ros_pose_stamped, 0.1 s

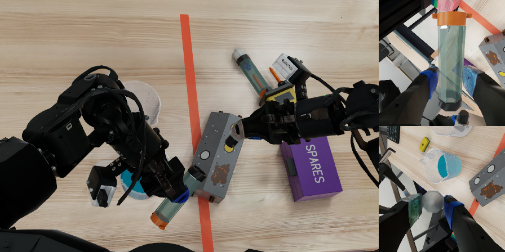R 261 -21 212, 12 70 -70, 22 -71 -67, 23. L 175 77 182, -42 -59 -69, 75 21 -63, 27. Camera 1 202 865, 37 -20 -91, -8 -98 18
right_pose: {position: {x: 0.2606, y: -0.0208, z: 0.2122}, orientation: {x: -0.919, y: -0.081, z: -0.097, w: 0.373}}
right_gripper: {position: 0.0226}
left_pose: {position: {x: 0.1753, y: 0.0771, z: 0.1824}, orientation: {x: -0.493, y: -0.778, z: 0.390, w: 0.022}}
left_gripper: {position: 0.0269}

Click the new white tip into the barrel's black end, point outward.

right_pose: {position: {x: 0.2513, y: -0.0029, z: 0.2178}, orientation: {x: -0.912, y: -0.074, z: -0.076, w: 0.397}}
right_gripper: {position: 0.0000}
left_pose: {position: {x: 0.1757, y: 0.0772, z: 0.1827}, orientation: {x: -0.493, y: -0.778, z: 0.390, w: 0.022}}
left_gripper: {position: 0.0000}
